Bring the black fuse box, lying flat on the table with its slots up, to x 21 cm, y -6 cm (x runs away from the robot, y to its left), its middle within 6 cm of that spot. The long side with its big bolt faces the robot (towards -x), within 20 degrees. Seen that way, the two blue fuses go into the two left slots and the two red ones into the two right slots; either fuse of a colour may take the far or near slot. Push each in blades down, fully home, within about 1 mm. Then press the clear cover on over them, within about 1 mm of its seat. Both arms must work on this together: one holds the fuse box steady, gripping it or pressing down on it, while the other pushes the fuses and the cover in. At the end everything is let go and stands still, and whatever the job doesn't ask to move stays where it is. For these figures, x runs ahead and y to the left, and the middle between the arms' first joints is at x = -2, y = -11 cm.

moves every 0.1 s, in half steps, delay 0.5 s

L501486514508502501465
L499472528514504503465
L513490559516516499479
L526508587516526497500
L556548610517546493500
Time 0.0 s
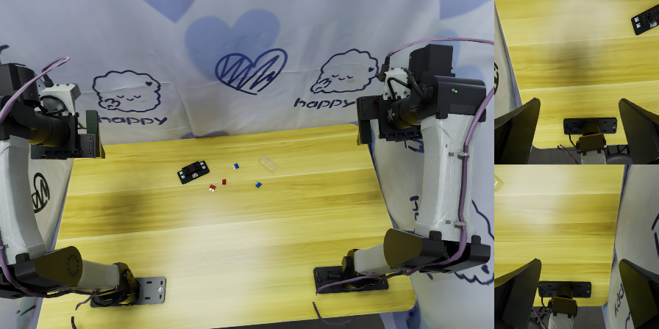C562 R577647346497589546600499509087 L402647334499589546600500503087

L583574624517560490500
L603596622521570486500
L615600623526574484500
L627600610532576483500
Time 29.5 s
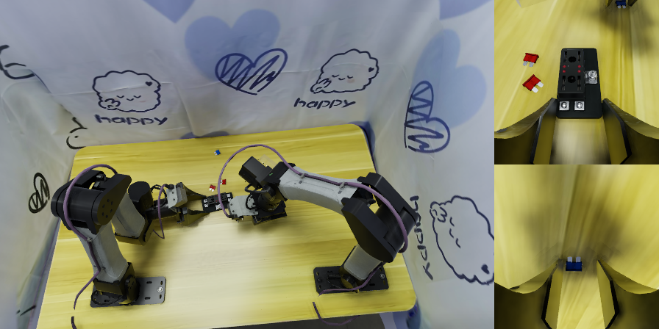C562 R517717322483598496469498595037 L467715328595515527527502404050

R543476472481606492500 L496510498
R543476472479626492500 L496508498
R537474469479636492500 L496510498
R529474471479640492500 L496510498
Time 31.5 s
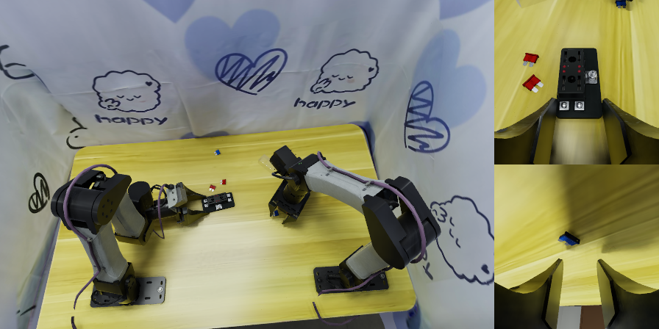C562 R523714318486599497579510440037 L467715328595515527527502404050

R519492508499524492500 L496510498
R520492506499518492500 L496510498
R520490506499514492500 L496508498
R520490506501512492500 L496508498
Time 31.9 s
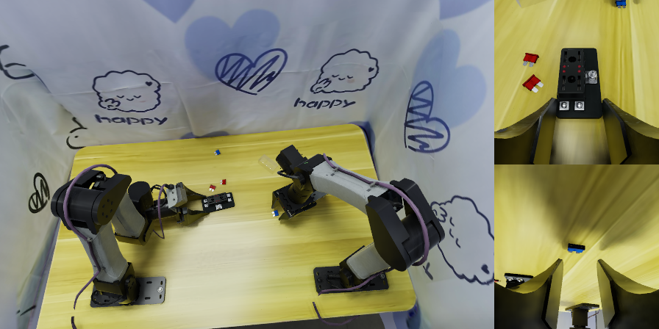C562 R523715322486599497544503410037 L467715328595515527527502404050

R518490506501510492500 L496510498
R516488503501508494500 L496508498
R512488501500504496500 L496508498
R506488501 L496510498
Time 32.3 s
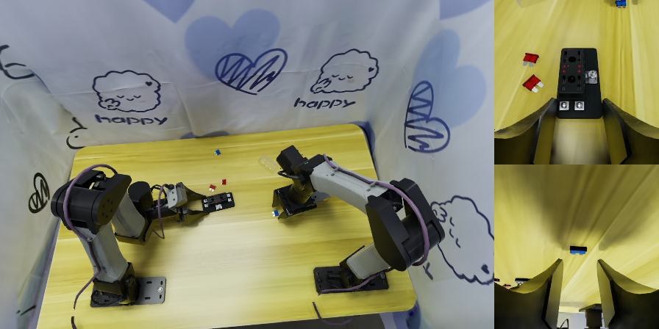C562 R523715322486599497536502407037 L467715328595515527527502404050

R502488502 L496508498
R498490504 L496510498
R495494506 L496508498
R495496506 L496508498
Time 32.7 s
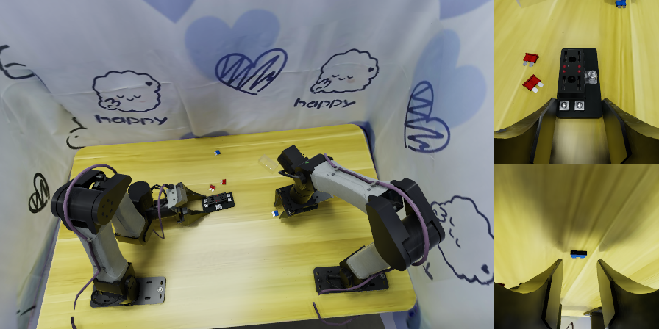C562 R525715323489599497532500405037 L467715328595515527527502404050

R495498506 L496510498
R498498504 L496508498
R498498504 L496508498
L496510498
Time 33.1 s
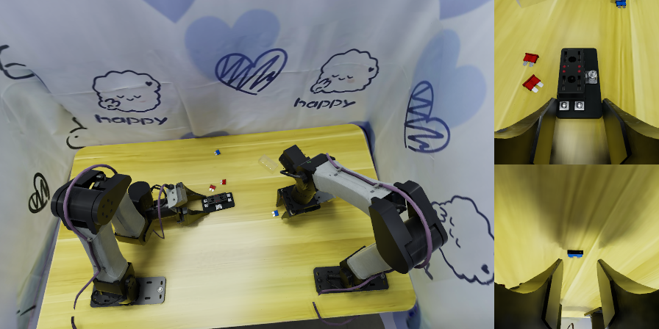C562 R526714322490599497531500405037 L467715328595515527527502404050

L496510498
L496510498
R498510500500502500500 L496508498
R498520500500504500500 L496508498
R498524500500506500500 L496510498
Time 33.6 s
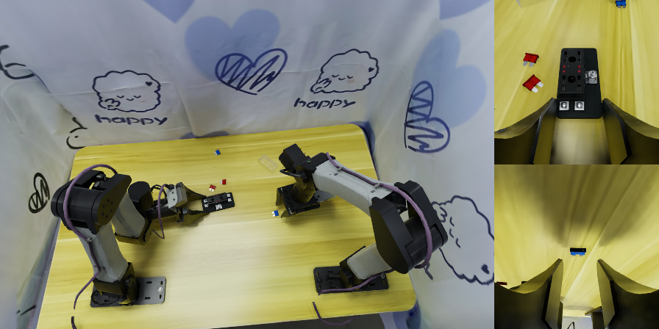C562 R526714323490599497531501405037 L467715328595515527527502404050

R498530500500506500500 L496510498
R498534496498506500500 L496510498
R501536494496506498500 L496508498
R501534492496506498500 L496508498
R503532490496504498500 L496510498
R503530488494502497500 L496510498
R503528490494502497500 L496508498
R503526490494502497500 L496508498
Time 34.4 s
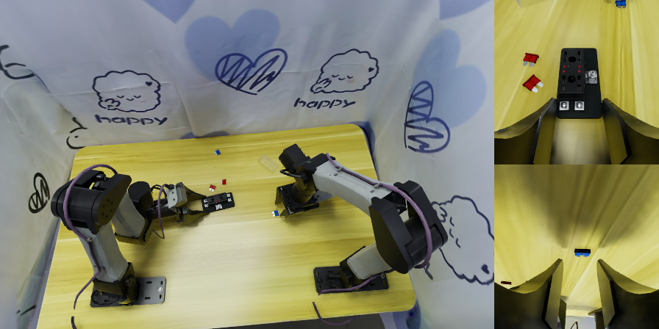C562 R525714324488599499529503404037 L467715328595515527527502404050

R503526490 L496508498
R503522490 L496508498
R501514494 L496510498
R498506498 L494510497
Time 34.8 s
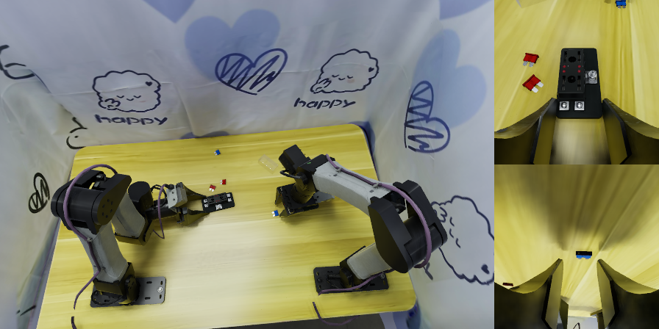C562 R525715324488599500528503404037 L467715328595515527527502404050

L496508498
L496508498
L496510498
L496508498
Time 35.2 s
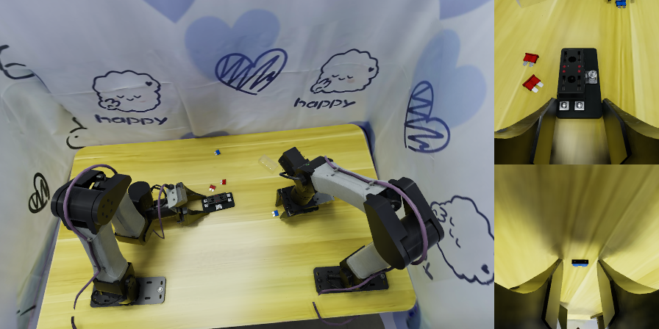C562 R526718323489599498527501404037 L467715328595515527527502404050

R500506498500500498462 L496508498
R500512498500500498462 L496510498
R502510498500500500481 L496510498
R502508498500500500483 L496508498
